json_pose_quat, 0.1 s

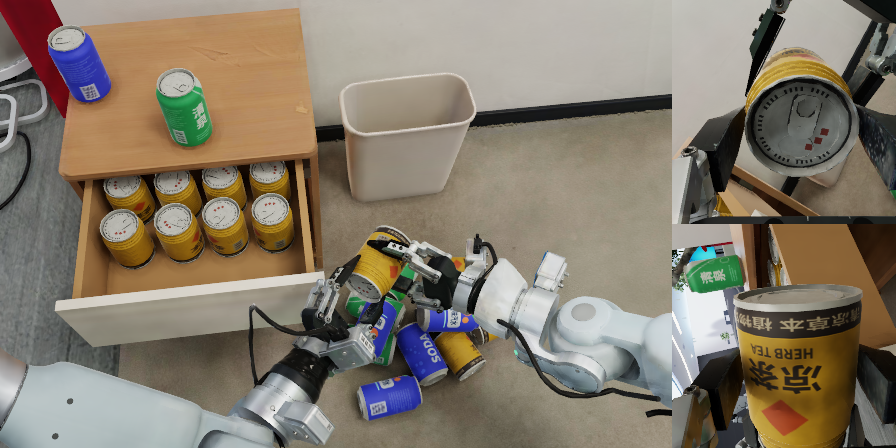R 455 -122 443, 62 74 -26, -24 -13 -96, 65. L 427 -107 448, 73 -67 -9, -52 -48 -71, 66. Camera 86 1 1193, 50 -9 -86, -17 -98 0
{"right": {"position": [0.455, -0.122, 0.443], "rotation": [0.582, -0.731, 0.309, -0.180], "gripper": 0.065}, "left": {"position": [0.427, -0.107, 0.448], "rotation": [0.015, -0.533, 0.510, -0.675], "gripper": 0.066}}

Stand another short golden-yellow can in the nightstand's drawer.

{"right": {"position": [0.455, -0.121, 0.443], "rotation": [0.582, -0.731, 0.308, -0.180], "gripper": 0.023}, "left": {"position": [0.428, -0.107, 0.448], "rotation": [0.016, -0.534, 0.510, -0.675], "gripper": 0.025}}
